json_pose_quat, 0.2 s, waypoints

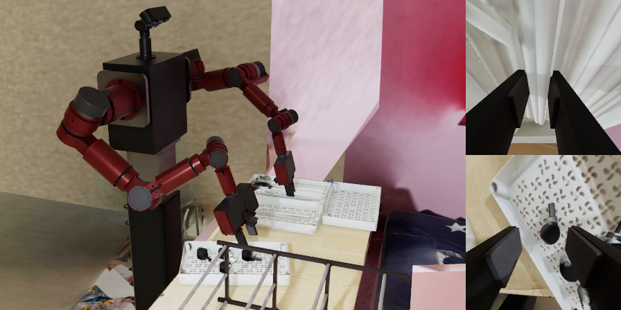R 509 -358 80, 27 16 -95, -21 -95 -22, 46. L 525 131 23, 25 2 -97, -8 100 0, 19. Camera 938 -1681 851, -32 88 -34, 94 34 0
{"right": {"position": [0.509, -0.358, 0.080], "rotation": [0.099, -0.979, 0.122, -0.128], "gripper": 0.046}, "left": {"position": [0.525, 0.131, 0.023], "rotation": [0.129, -0.038, 0.991, 0.007], "gripper": 0.019}}

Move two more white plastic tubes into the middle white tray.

{"right": {"rotation": [0.098, -0.979, 0.121, -0.128]}, "left": {"position": [0.526, 0.131, 0.037], "rotation": [0.130, -0.038, 0.991, 0.006], "gripper": 0.013}}
